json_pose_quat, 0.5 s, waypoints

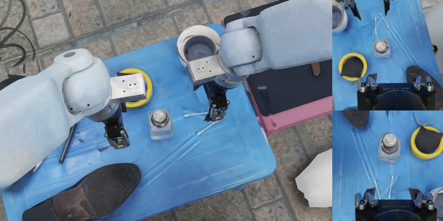R 402 -177 83, 5 21 -98, 99 -15 2, 74. L 412 0 152, -6 -16 -99, -94 35 0, 70. Camera 123 54 1196, 26 -13 -96, -46 -89 0
{"right": {"position": [0.402, -0.177, 0.083], "rotation": [0.063, -0.753, -0.648, -0.089], "gripper": 0.074}, "left": {"position": [0.412, 0.000, 0.152], "rotation": [0.071, 0.569, -0.818, 0.048], "gripper": 0.070}}

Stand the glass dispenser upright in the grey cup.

{"right": {"position": [0.406, -0.128, 0.094], "rotation": [0.086, -0.789, -0.597, -0.121]}, "left": {"position": [0.407, 0.056, 0.168], "rotation": [0.070, 0.569, -0.818, 0.048]}}
